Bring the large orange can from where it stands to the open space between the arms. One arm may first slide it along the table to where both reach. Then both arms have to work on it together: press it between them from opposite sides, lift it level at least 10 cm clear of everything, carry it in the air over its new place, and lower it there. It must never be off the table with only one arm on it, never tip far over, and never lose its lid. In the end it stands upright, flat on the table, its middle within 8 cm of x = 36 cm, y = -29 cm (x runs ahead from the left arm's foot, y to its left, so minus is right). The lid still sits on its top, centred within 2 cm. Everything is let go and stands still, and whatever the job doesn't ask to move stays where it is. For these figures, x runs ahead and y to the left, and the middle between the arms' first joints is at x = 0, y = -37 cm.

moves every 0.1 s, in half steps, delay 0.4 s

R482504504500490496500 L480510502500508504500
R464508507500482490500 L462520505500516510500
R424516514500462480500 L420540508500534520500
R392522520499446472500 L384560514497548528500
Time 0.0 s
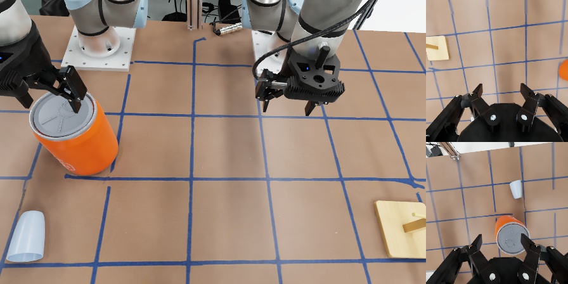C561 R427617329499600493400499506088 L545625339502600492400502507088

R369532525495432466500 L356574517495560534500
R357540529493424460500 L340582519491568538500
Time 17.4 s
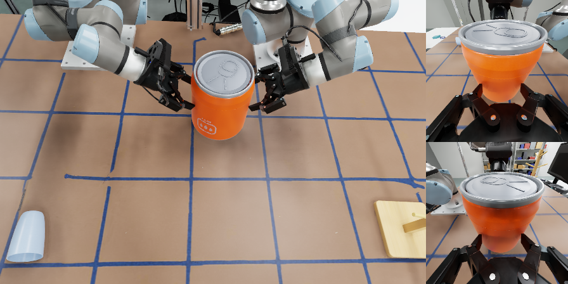C561 R496664377582557502502500400089 L531664378418558497497500600089

R500524502 L498522502
R500514502 L498512502
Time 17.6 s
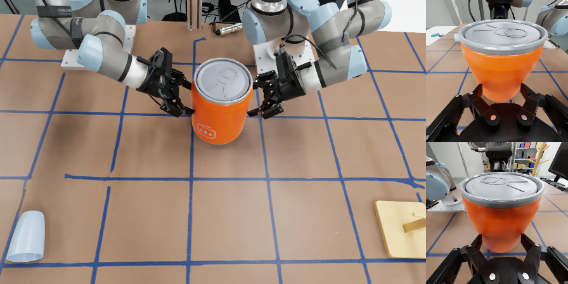C561 R496670377582557502502500400089 L531670378418558497497500600089

R500508500 L498506502
R500506502
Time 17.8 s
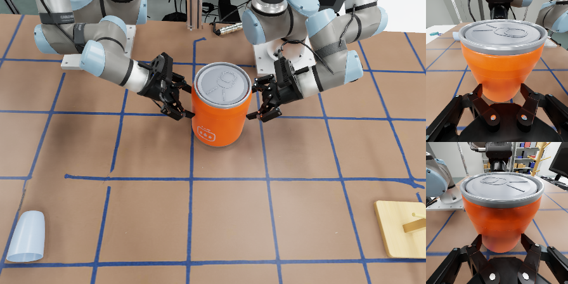C561 R496673377582557502502500400089 L531673379418558498497500600089

R500504502
R500504502
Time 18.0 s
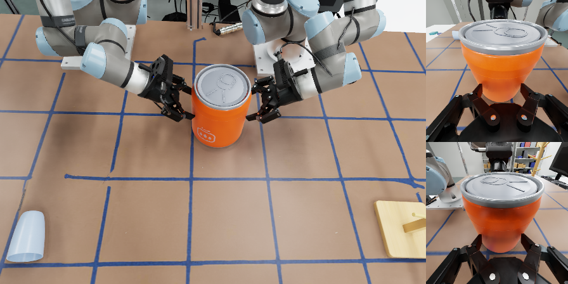C561 R496674377582557502503500400089 L531674379418558498497500600089

R500504502
R500504502
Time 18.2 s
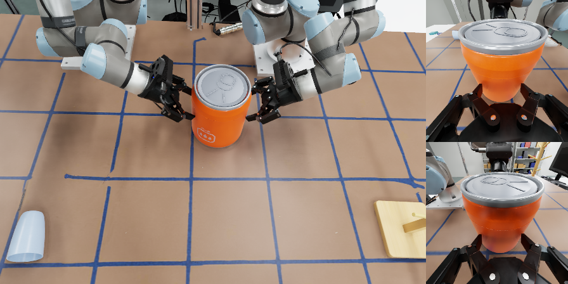C561 R496674377582557502503500400089 L531675379418558497497500600089

R496504502 L504500502
R490504502 L510500502
R474498501 L526494503
R456492499 L542488503
R440476495 L560474501
R428462495 L572460501
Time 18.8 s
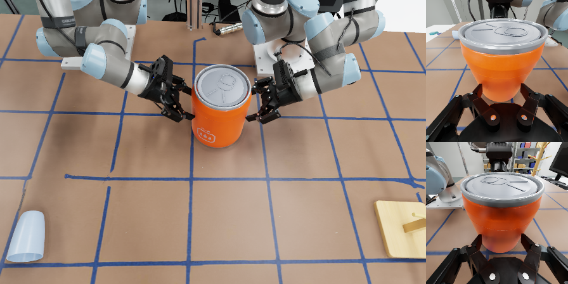C561 R496674377582557502503500400089 L531675379418557497497500600089

R434458495 L566456501
R442456497 L556454501
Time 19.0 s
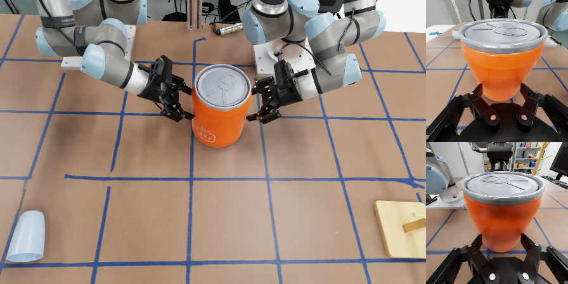C561 R495674378582557503503500400088 L532674379418557498497500600088

R460466495 L538464503
R474478495 L524476502
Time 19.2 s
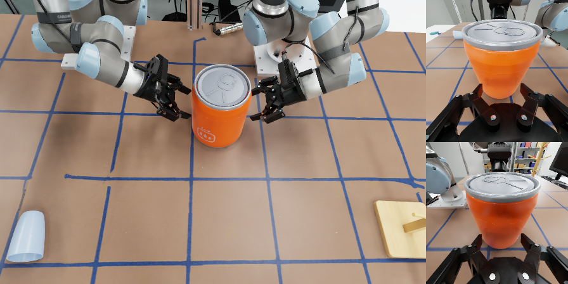C561 R491672378582557503503500400088 L536673379418557498497500600088

R484488496 L514486500
R490494496 L508492500
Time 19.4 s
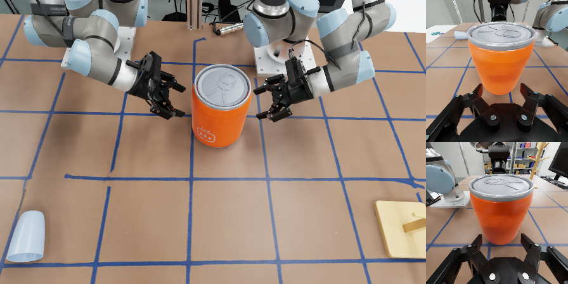C561 R487670378582557503503500400088 L540670379418557498497500600088

R494498496 L504496500
R496500496
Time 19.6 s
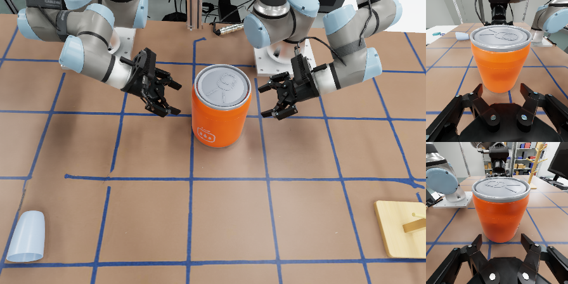C561 R485668378582557503503500400088 L542668379418557498497500600088

R496500496
hold
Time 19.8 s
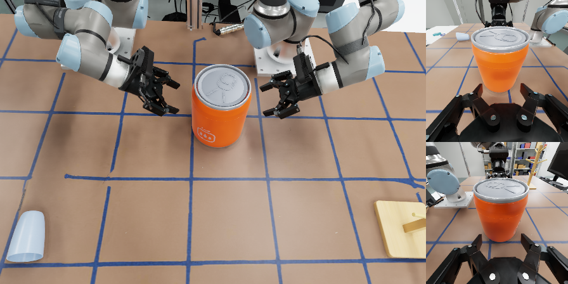C561 R485667378582557503503500400088 L543667379418557498497500600088

hold
hold
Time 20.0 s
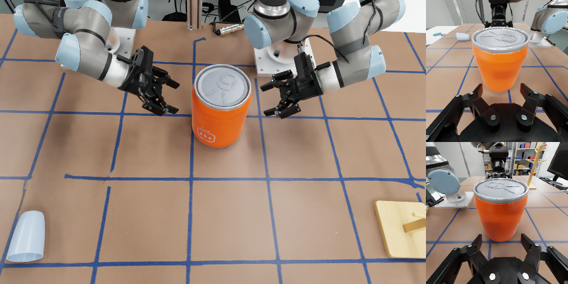C561 R484667377582557503503500400088 L543667379418557497497500600088

hold
hold
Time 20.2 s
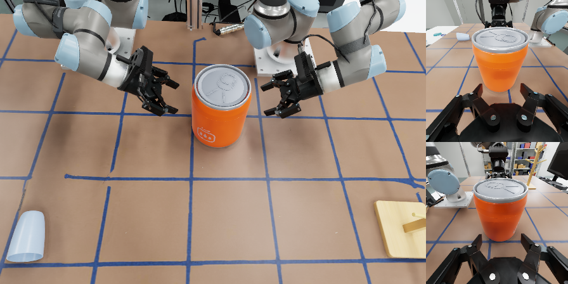C561 R484667377582557502503500400088 L543667379418557497497500600088

hold
hold
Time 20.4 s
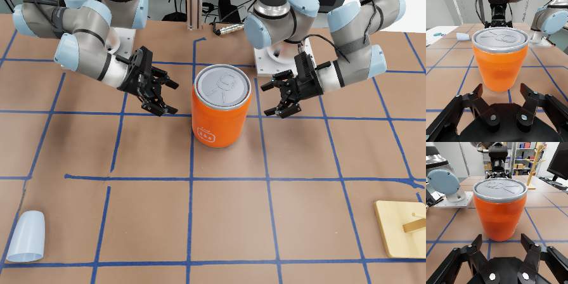C561 R484667377582557502503500400088 L543667379418557497497500600088

hold
hold
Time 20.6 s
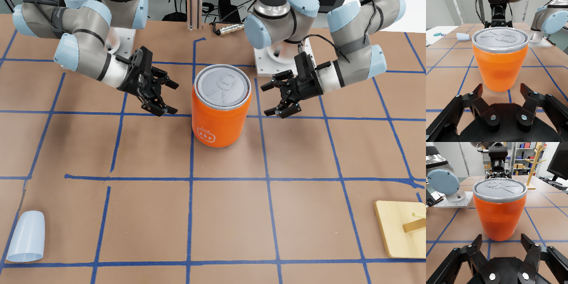C561 R484667377582557502503500400088 L543667379418557497497500600088

hold
hold
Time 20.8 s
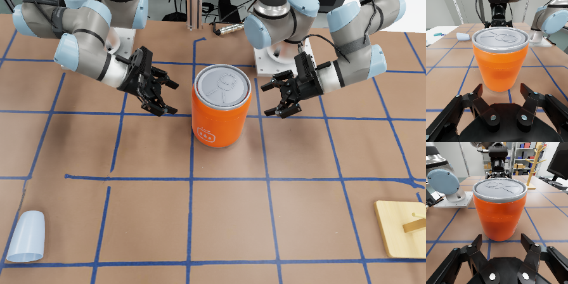C561 R484667377582557502503500400088 L543667379418557497497500600088

hold
hold
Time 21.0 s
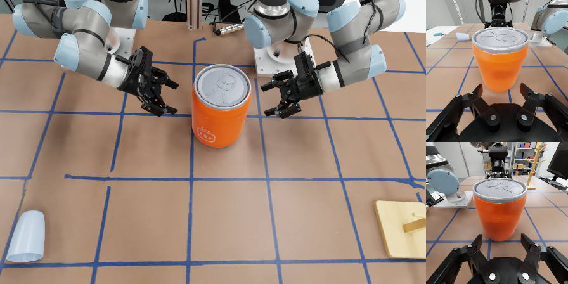C561 R484667377582557502503500400088 L543667379418557497497500600088

hold
hold
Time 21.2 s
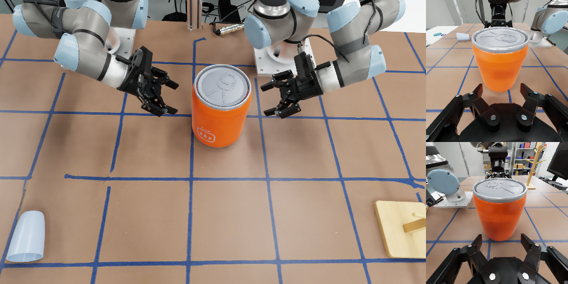C561 R484667377582557502503500400088 L543667379418557497497500600088

hold
hold
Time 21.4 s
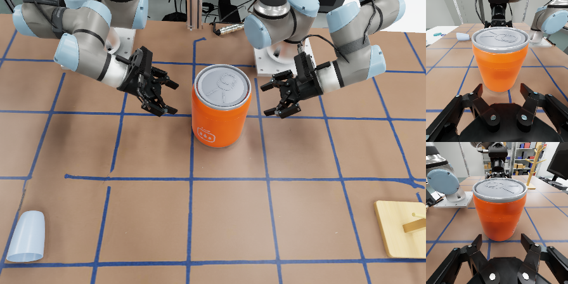C561 R484667377582557502503500400088 L543667379418557497497500600088

done
